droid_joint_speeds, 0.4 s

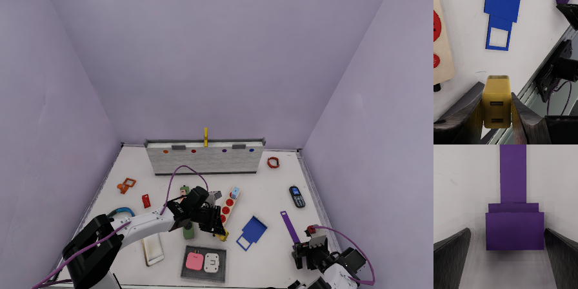R joints -59 60 19 -31 -44 -65, 170 -402 29, 71 16 -68, 21 -98 0, 79. L joints -45 100 59 -8 30 -37, 219 -60 101, 5 -77 -64, -35 -61 71, 26. Camera -46 -24 880, 69 -1 -72, 1 -100 3

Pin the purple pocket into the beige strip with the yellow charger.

[0.02, 0.12, -0.01, 0.08, 0.01, 0.02, 0.08, 0.00, 0.00, 0.00, 0.00, 0.00, 0.00, 1.00]
